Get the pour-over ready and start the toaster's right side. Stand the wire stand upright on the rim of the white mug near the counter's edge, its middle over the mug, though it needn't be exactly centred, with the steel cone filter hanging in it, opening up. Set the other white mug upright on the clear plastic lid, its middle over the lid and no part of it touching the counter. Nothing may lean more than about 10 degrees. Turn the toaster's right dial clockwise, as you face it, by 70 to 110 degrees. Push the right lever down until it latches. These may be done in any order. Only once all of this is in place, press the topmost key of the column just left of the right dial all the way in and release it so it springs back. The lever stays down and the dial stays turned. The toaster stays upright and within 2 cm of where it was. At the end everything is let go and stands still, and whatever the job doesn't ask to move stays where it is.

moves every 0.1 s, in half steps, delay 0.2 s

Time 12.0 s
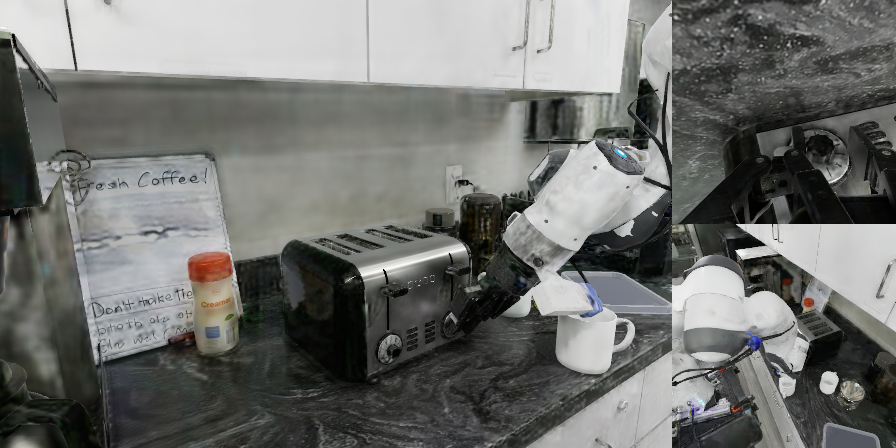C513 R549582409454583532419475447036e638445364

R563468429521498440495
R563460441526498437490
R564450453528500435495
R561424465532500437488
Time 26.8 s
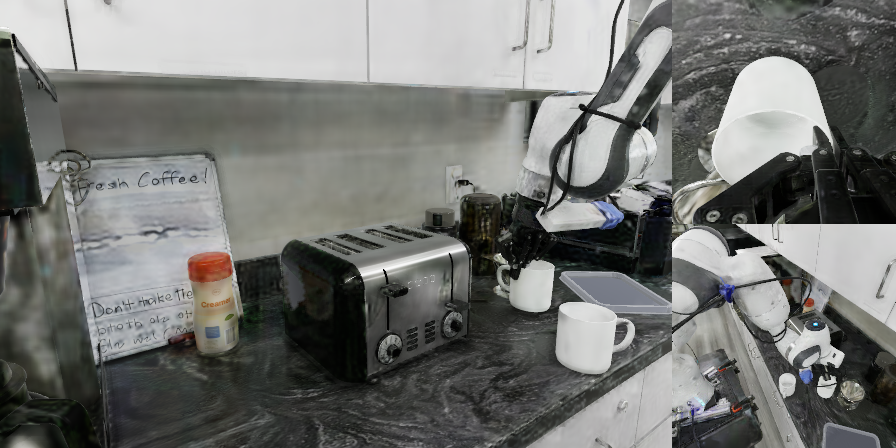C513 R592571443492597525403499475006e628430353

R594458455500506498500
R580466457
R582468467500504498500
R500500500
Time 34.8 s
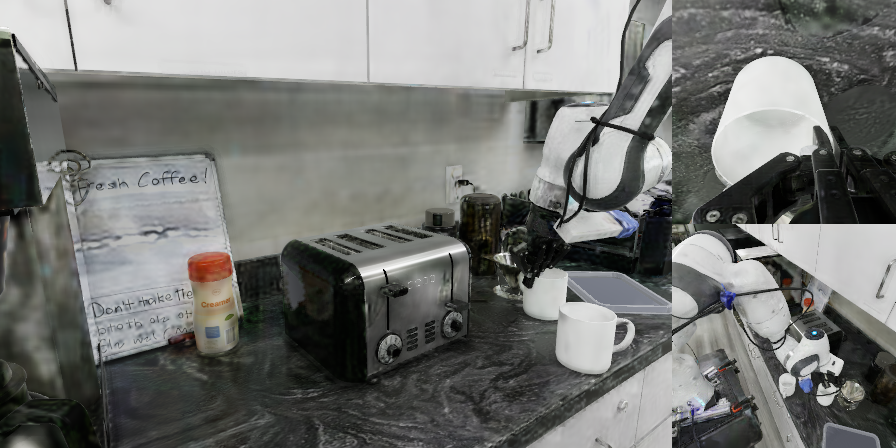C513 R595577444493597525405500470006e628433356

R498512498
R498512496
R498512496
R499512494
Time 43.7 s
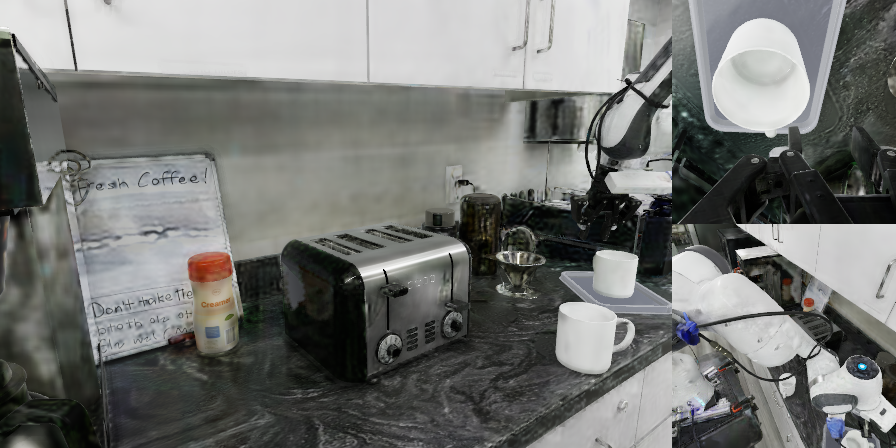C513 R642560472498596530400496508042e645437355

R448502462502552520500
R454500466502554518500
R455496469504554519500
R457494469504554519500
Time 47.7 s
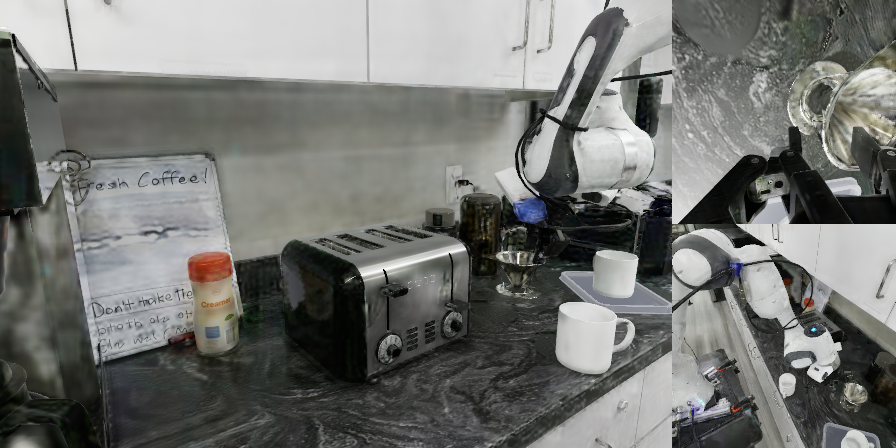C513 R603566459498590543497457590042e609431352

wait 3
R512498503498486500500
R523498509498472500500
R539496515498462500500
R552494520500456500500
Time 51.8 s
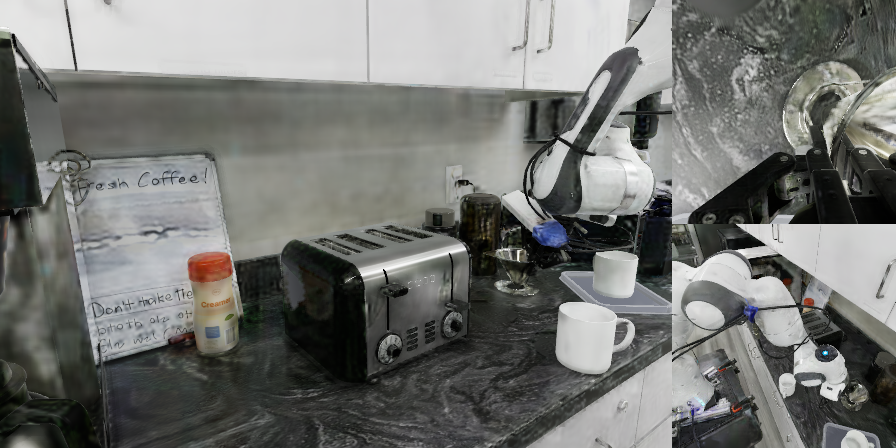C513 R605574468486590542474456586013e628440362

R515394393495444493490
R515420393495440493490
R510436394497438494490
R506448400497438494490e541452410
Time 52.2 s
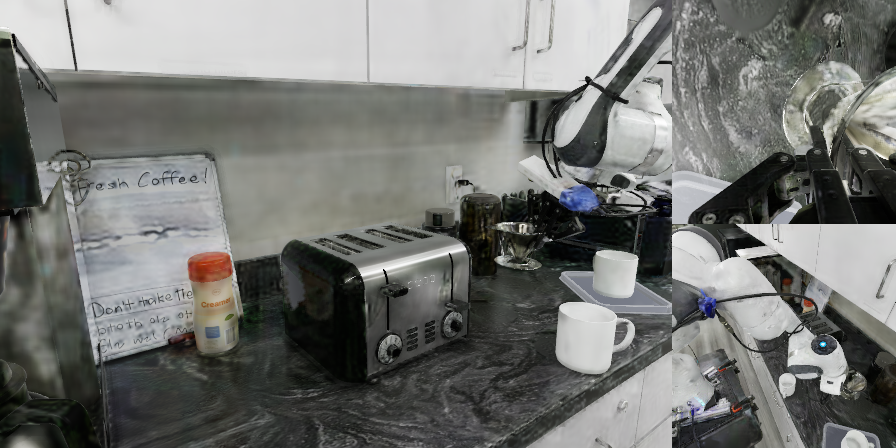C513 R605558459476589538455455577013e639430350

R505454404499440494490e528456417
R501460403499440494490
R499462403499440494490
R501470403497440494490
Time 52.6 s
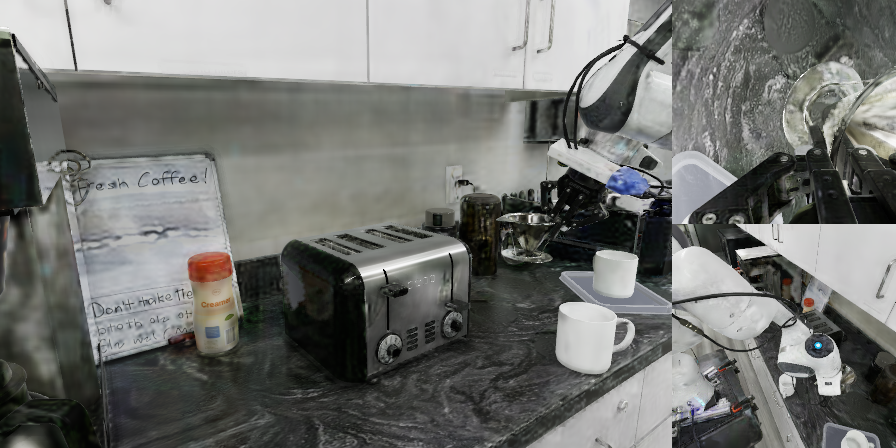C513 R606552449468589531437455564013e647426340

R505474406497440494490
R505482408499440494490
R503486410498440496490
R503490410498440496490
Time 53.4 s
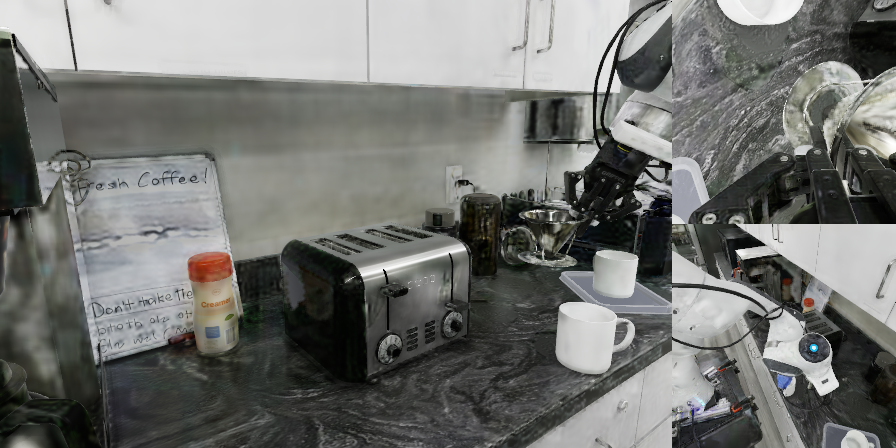C513 R606546427458590510412457521012e655422325

R497494419500438502490e512496469
R498496417500438502490
R497498419500440500490
R497498437500454502490
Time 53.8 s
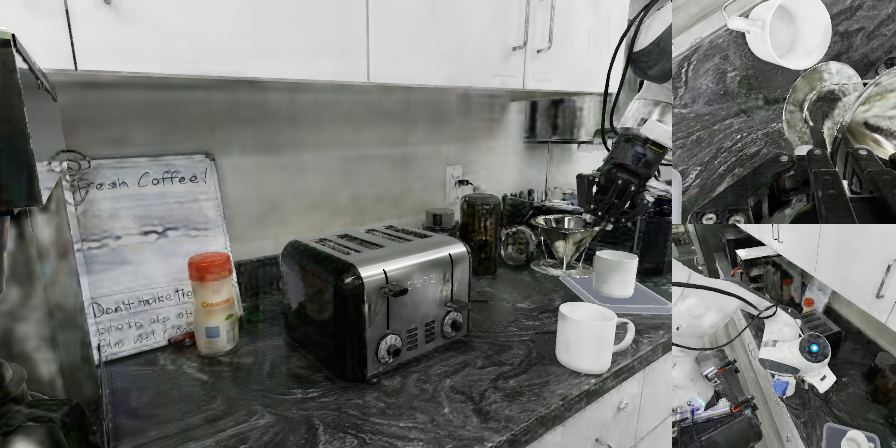C513 R606546416458591498409458496012e657421322

R498510451500464502490
R498518462500472502490
R500524466498476502490
R500524470498480502490
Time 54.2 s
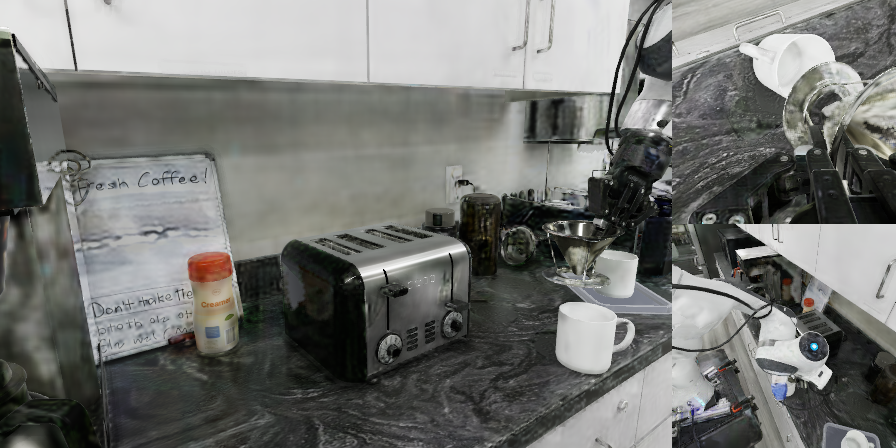C513 R605547409460591490412459476012e659422320

R497522473498482502490
R497520477498484502490
R496518479498484502490
R498518482500484502490
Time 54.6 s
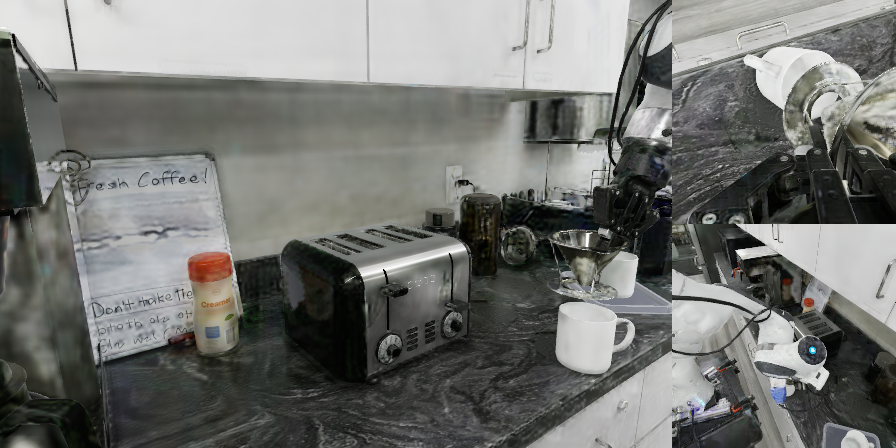C513 R606551406460591487414458472012e660422321

R498516484500486502490
R498512486500488502490
R497508490500490502490
R497504492500492500490
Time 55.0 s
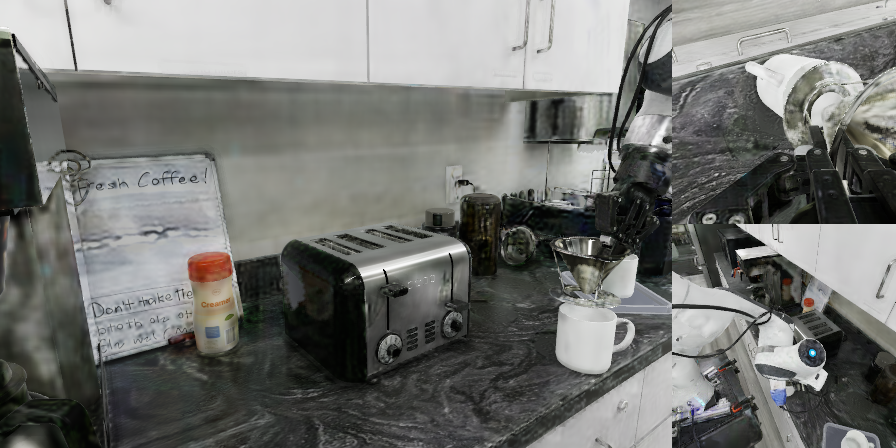C513 R606553404461591485415458469012e661423322

R499502492500492500490
R499502494502492500490
R499502494502492500490
R501502494500494500490
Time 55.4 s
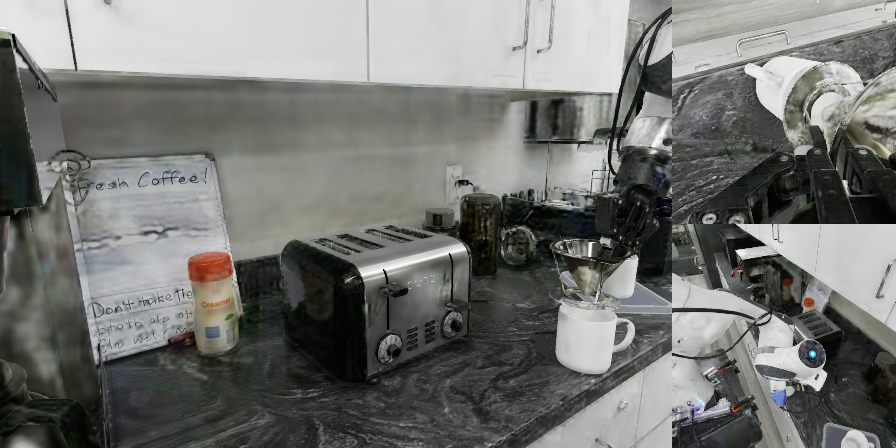C513 R605553404460591485415458468012e661423322

R501500494
R500500496
R502500496
hold
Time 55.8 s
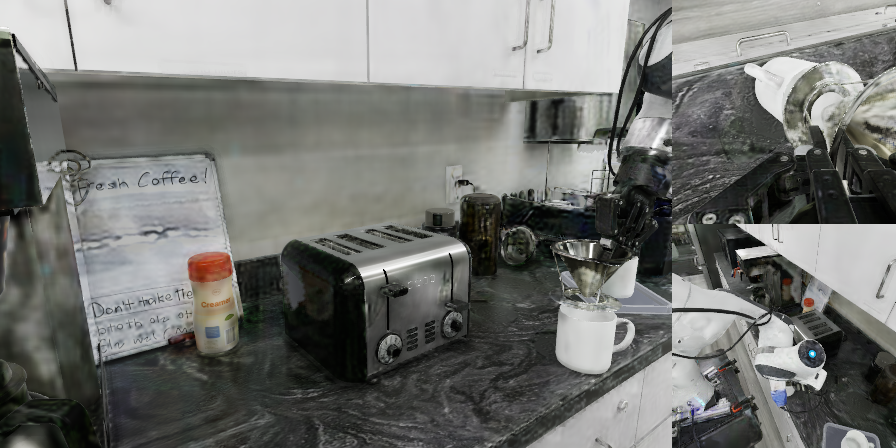C513 R605553404460591484416458466012e661423322

hold
hold
hold
hold
hold
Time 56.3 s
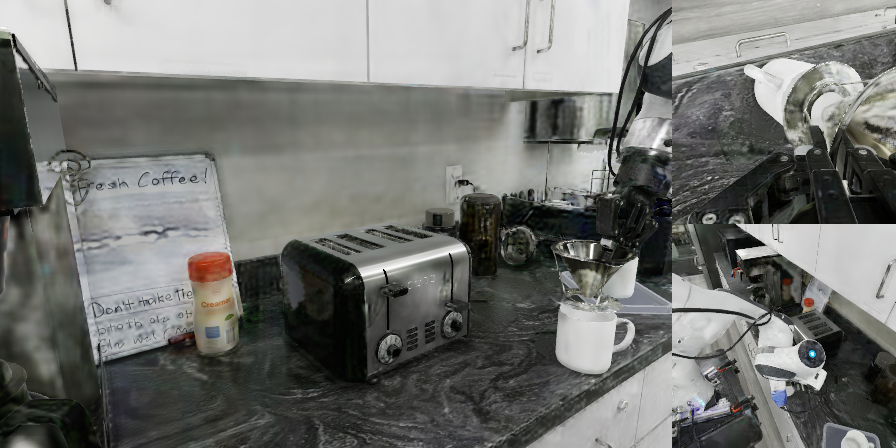C513 R605553403461590484416457465012e661423322

hold
hold
hold
hold
hold
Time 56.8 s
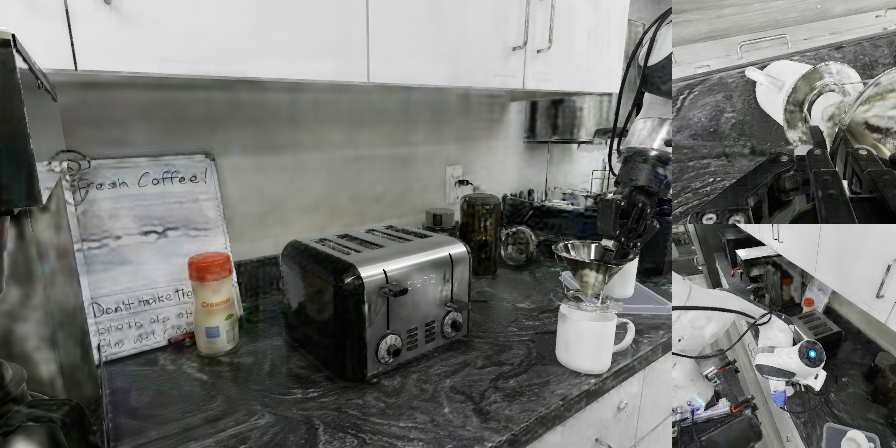C513 R606554403461591484416458466012e660423322

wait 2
R500514502
R502530504
R502534504
R501532510
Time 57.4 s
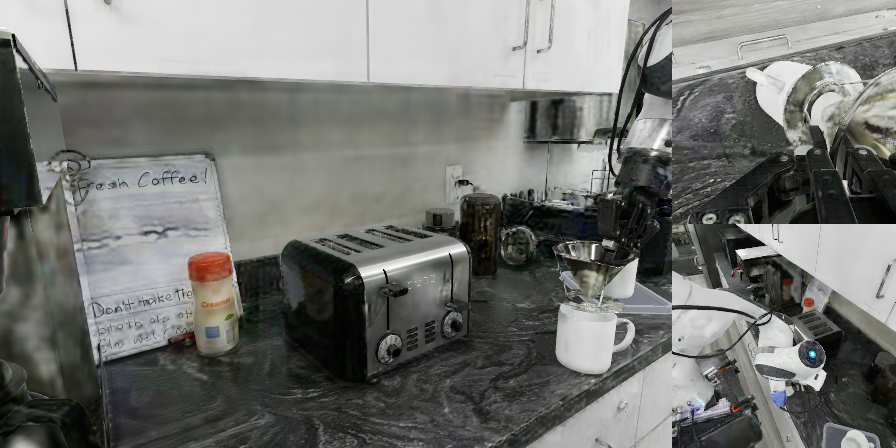C513 R606555403461590483416457466012e660423323

R499522512
R498514514
R497508512
R497506512
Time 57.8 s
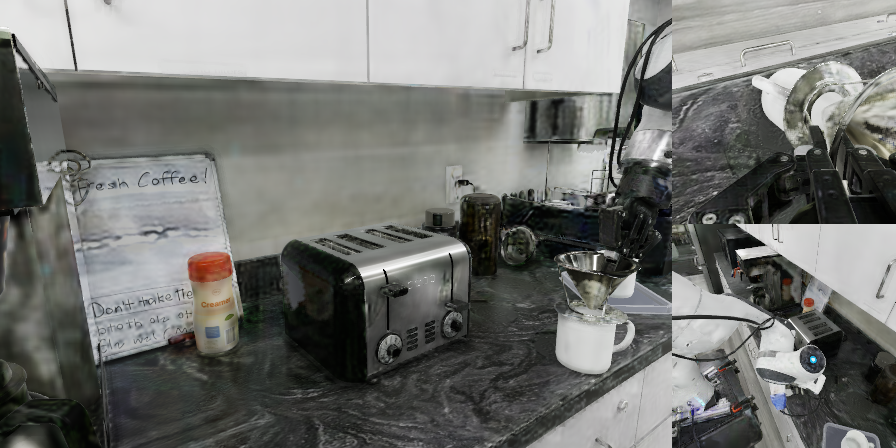C513 R606558402461590482416457467012e660424326

R497506510506500501530
R497506510506500501530
R495506507504500502529
R496508504502500502520
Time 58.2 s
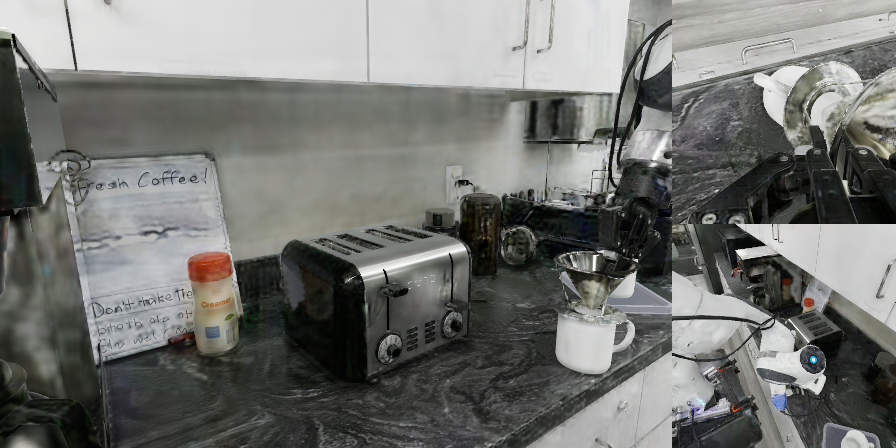C513 R607558403462591482416458466017e660424326

R494506499500500502512
R496504500
hold
hold
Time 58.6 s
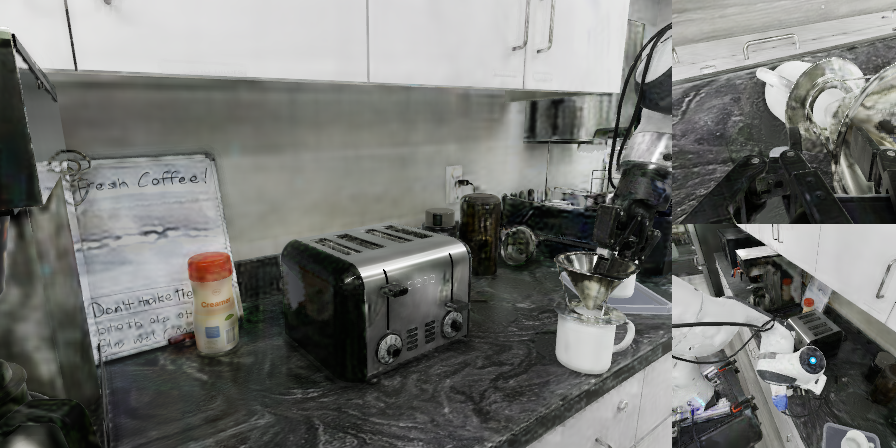C513 R606559404461591483417458465042e661425326

hold
hold
hold
hold
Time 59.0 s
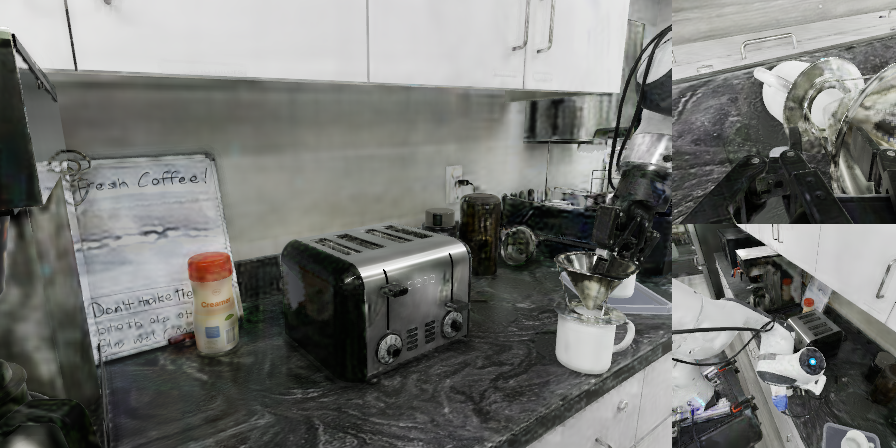C513 R606559404460590483417457465042e662425327

hold
R519458508
R537416514
R512398501505498489491
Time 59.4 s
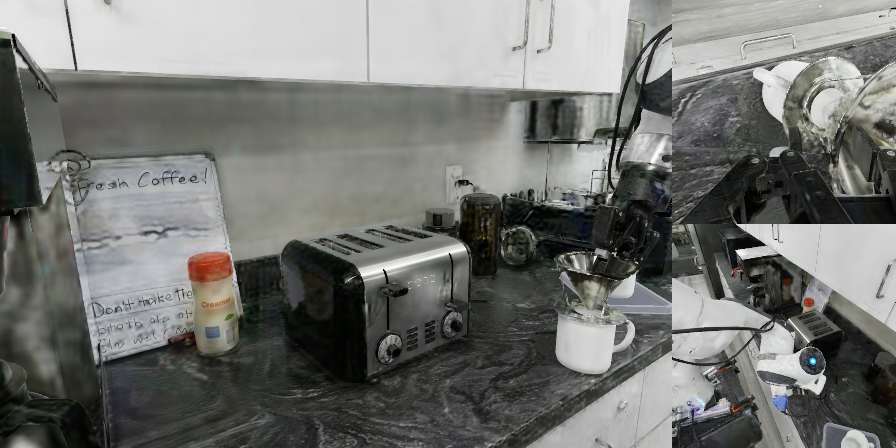C513 R606559404460590484416457466042e662425325

R484398484509494477491
R448436462510492467483
R426478445508492463490
R425512439507492459492
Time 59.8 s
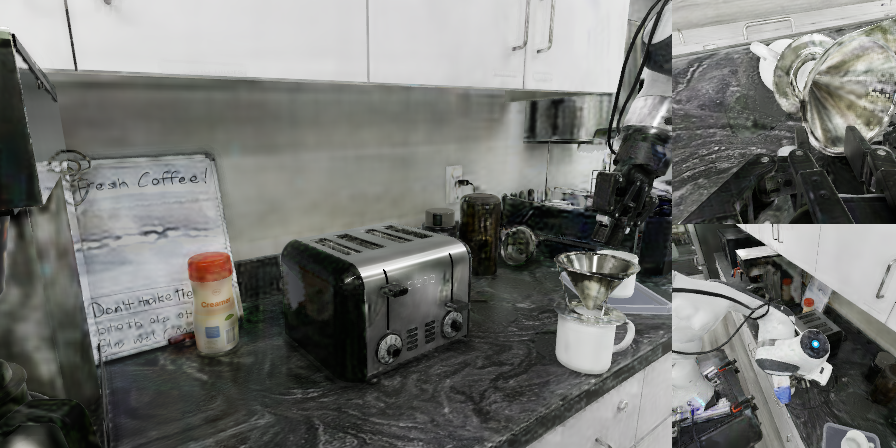C513 R603541408464593490415463462030e658421317

R457524455506494468500
R462526465509496471491
R457524473511496473491
R441520473513496471494
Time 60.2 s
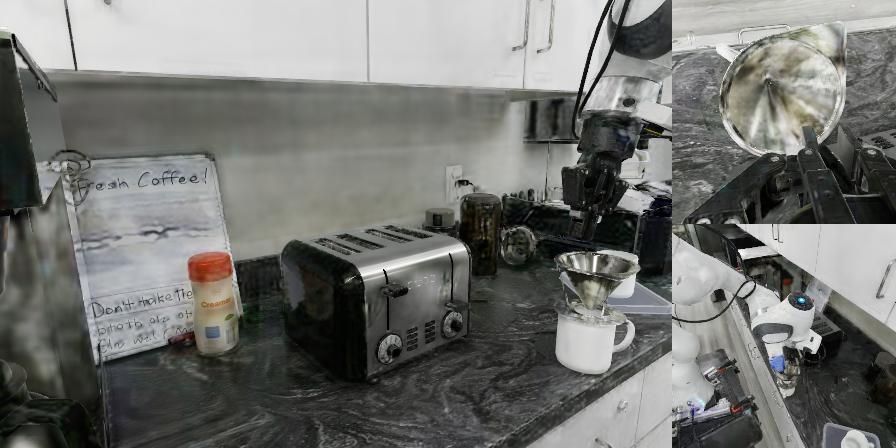C513 R591541400480598492412479457020e648416313

R454518479511496477500
R452524480511496477494
R450530484511496475494
R435534484513496473495
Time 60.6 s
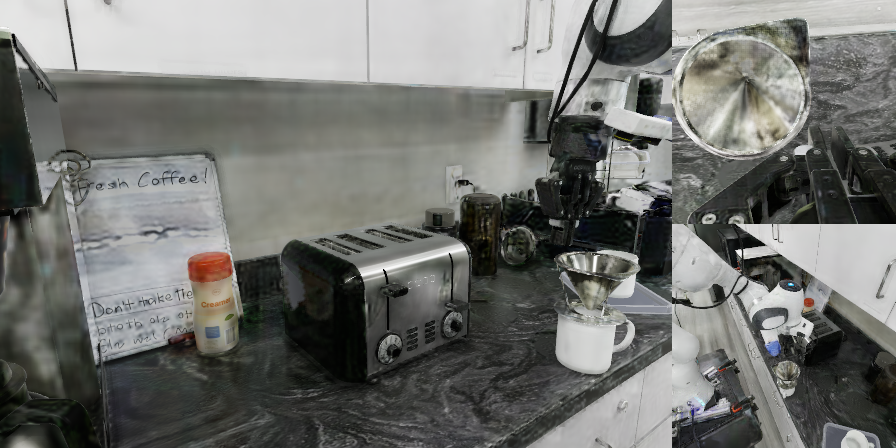C513 R581543397491600497412491453012e640414313

R449530488511496479500
R447536492511496477500
R444538497511496477500
R432540500513496473500
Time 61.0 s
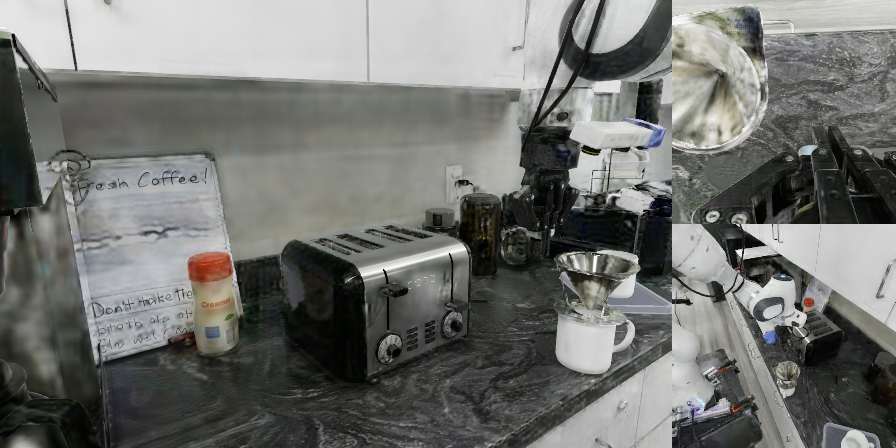C513 R571546393501600503413502451007e629412314

R447532506511496479500
R445538508511496477494
R442544511513496477495
R431548508513496477500
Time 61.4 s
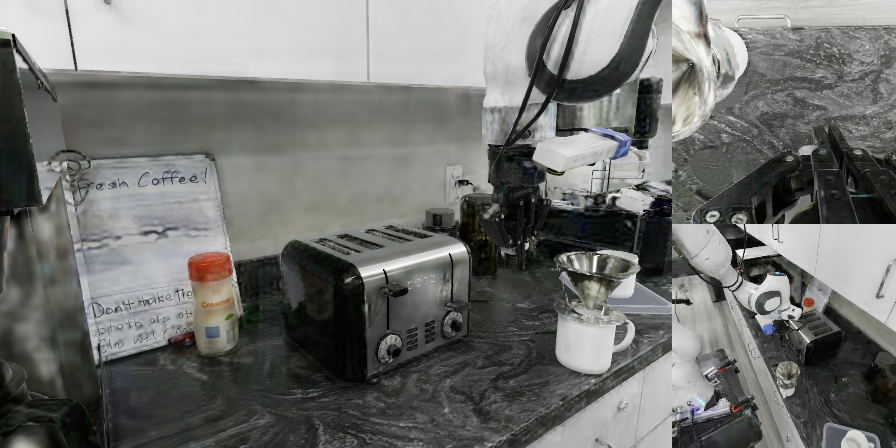C513 R562550391510599508415512449005e617413315

R445540510510498481500
R448556514517496492500
R452568518522496501500
R460570517521496507498e397534488
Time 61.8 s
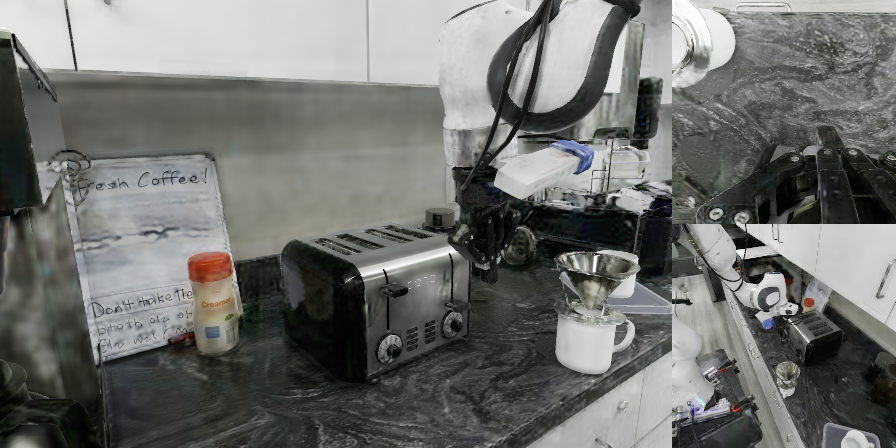C513 R552555390517598515418522448001e603415315

R474580517527494513498e397540486
R484584518530492522498
R495590524531492530498
R507588525531492530498
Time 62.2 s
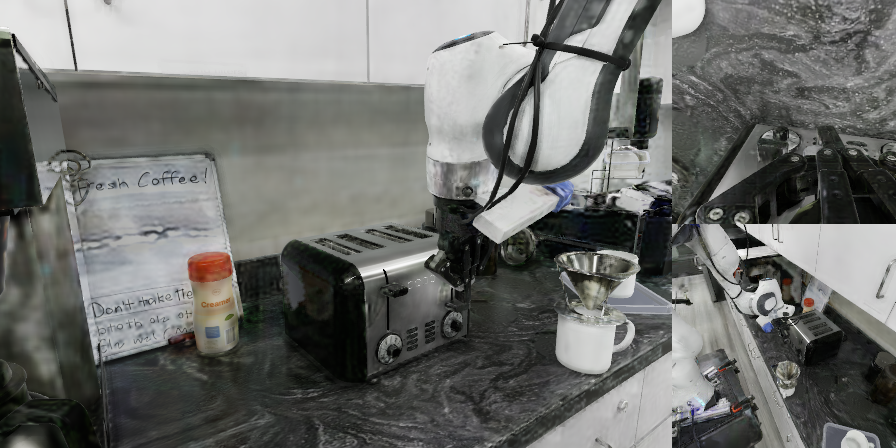C513 R543564393507596528418522447001e590420314

R516568522522496521498
R513554530517498512498
R504540537511500507498
R495532540509500507498
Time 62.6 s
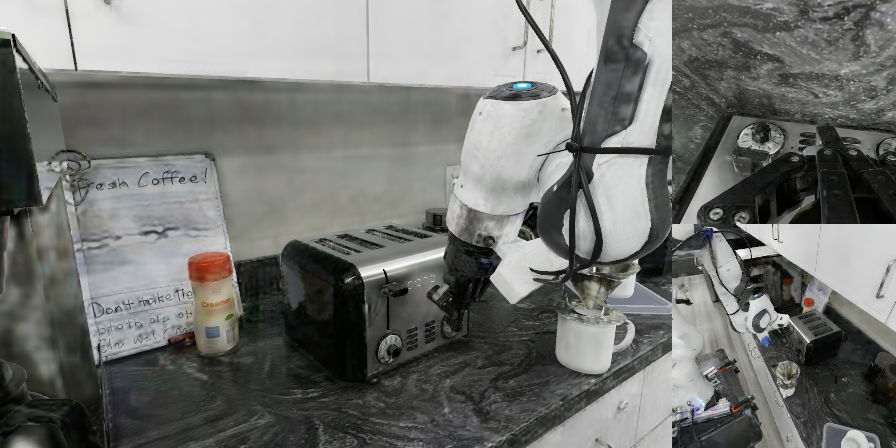C513 R543573395493591540418517446001e577427313

R493528539505502507498
R494526538505502505498
R496526534
R497524530504502502498
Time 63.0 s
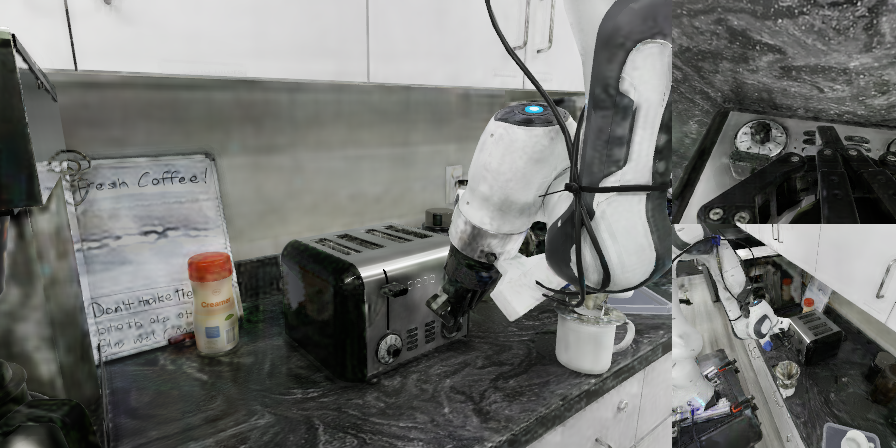C513 R541576398489590543417516446001e571432315

R497524528504502504498
R497524528
R501522524
R504520521
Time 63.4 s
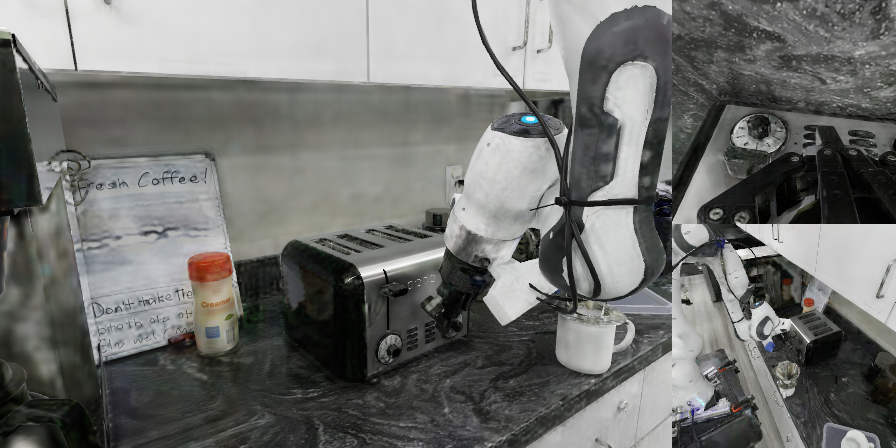C513 R539577401488589545417516446001e568435316

R504516517
R505514513
R507512511
R507512511
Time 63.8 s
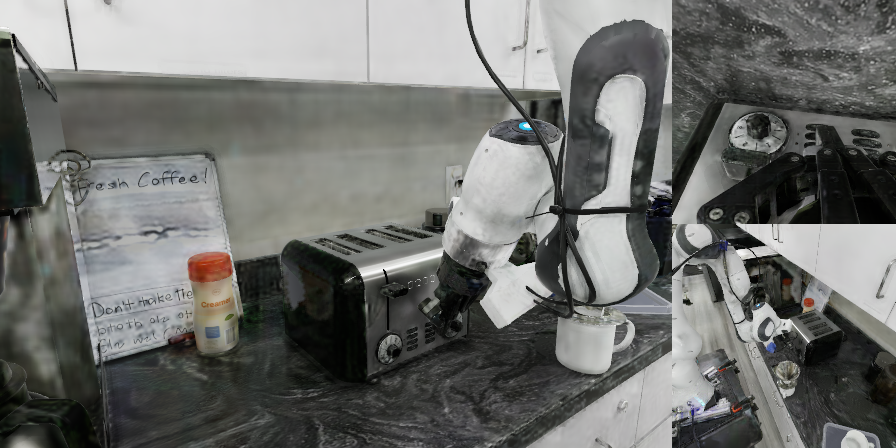C513 R539578402488588545417516446001e567436318

R507510511
R505506509
R502504504
hold
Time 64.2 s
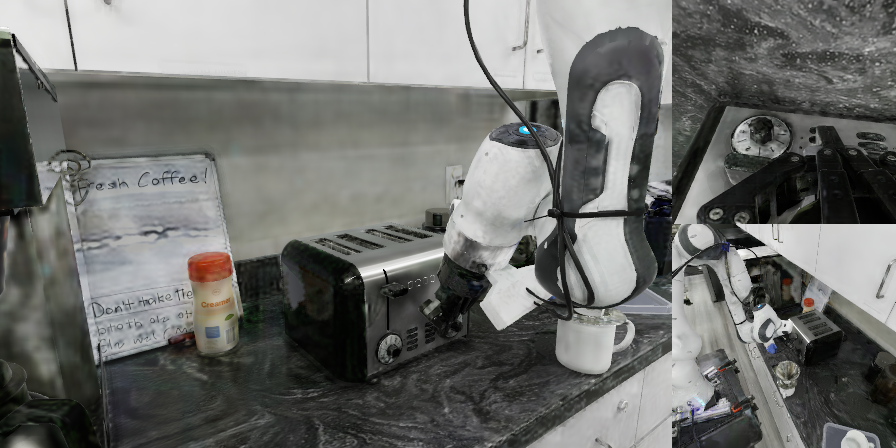C513 R540580403488588545417516447001e567437319

hold
hold
hold
hold
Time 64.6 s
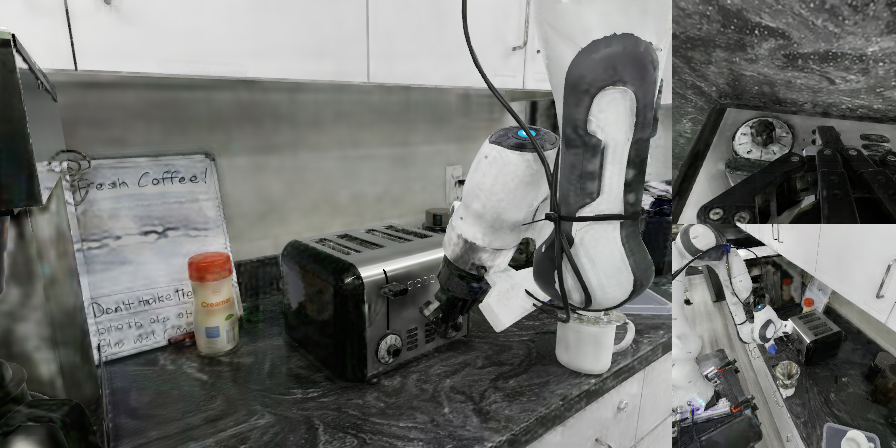C513 R540580403488588545416515447001e566438319

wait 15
R502496498
R500494498
R500494498
R500494496
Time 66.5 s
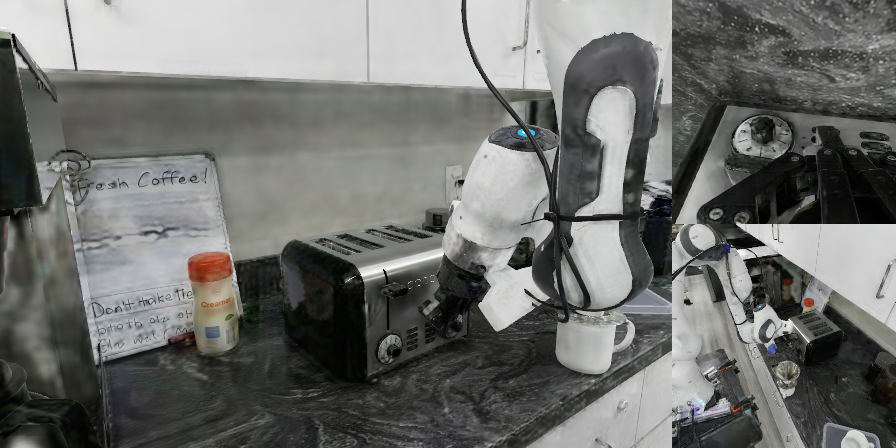C513 R540580404488588546417516447001e566438319

R500496496
R502496496
R502496496
R502496496
R502496496
R500496496
R500498496
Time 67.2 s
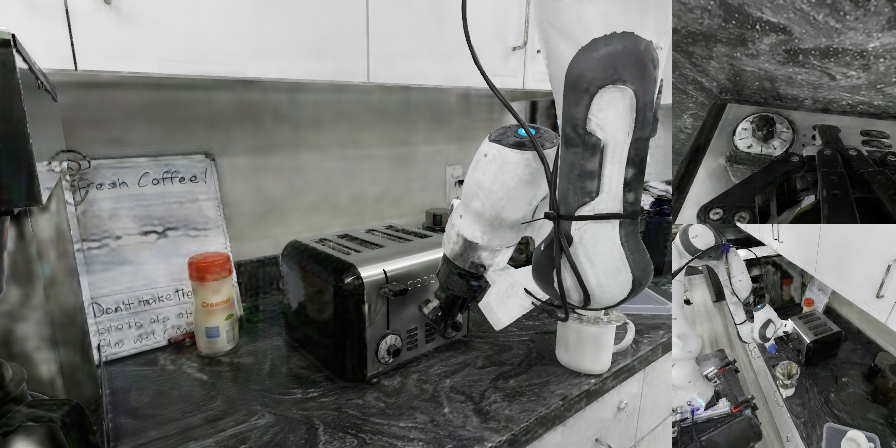C513 R539579404488588546417516447001e566437319

hold
hold
hold
R496504502502498500498
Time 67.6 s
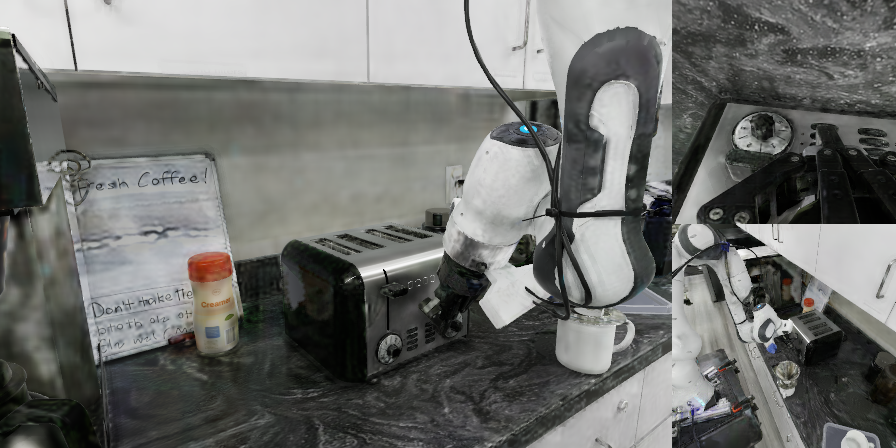C513 R540579403487588545417515447001e567437319

R491506505
R487504509
R482502512504498502498
R480498514
R476496517504498504498
R474496519504498504498
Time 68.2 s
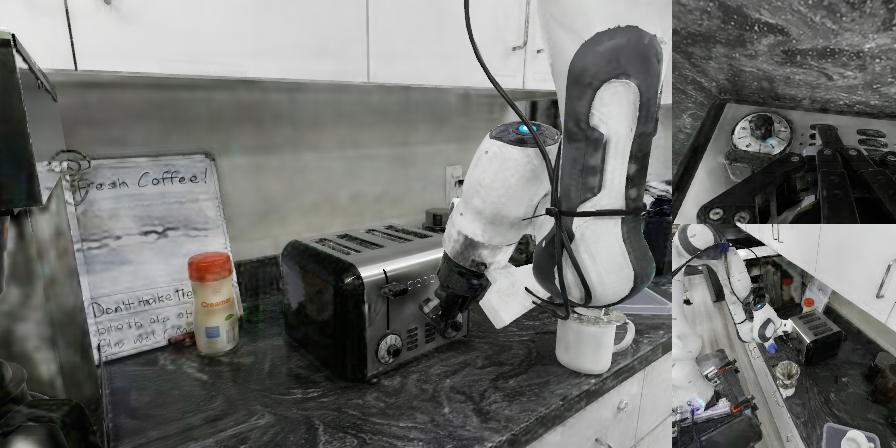C513 R539579403487588545417516447001e567437318

R474494519505498505498
R478496518
R480498516
R480498516
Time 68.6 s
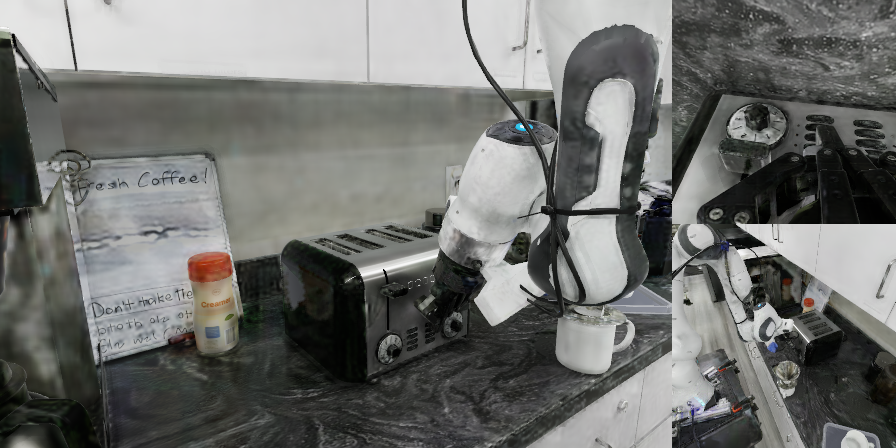C513 R538578404486588546417515446001e567437318

R480498516
R480498516
R482500514
R484500514
R484500514
R491504509502498502498
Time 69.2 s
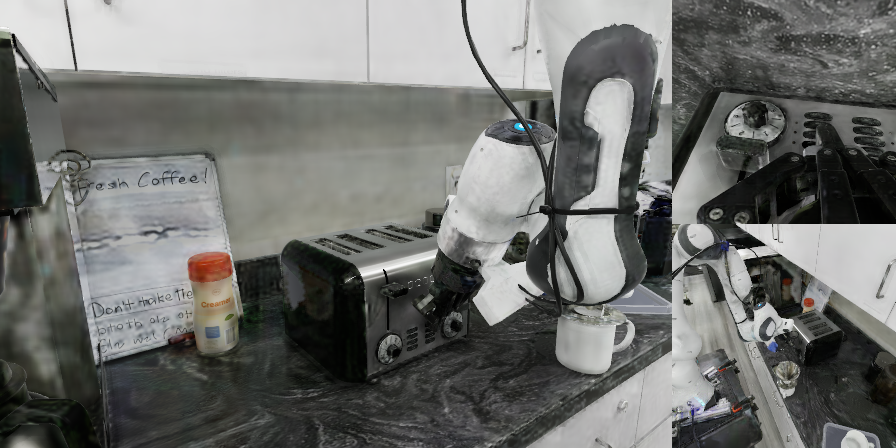C513 R537578404486588546417515446001e567437318

R496506504
R500508500500500500498
R504510496
R509512493
R513514489498500498498
R516514488
R515514490
R513512491
R511512491
R511510491
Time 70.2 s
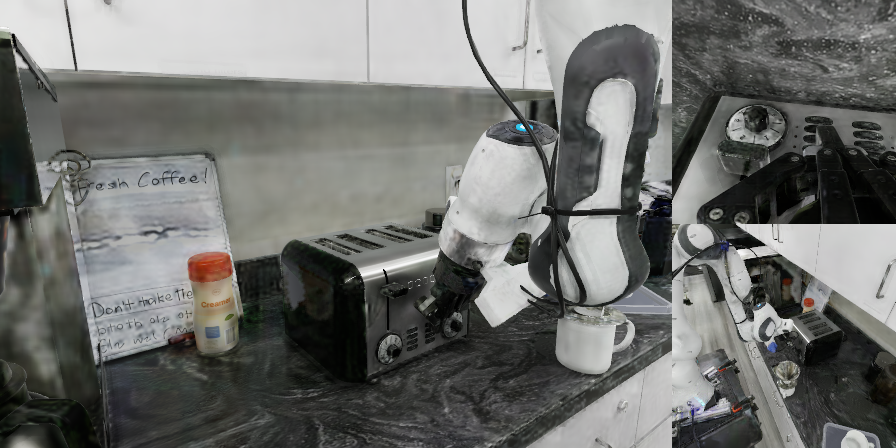C513 R538578403486588546417515446001e567437318

R511510491
R509510493
R505508495
R500504498
hold
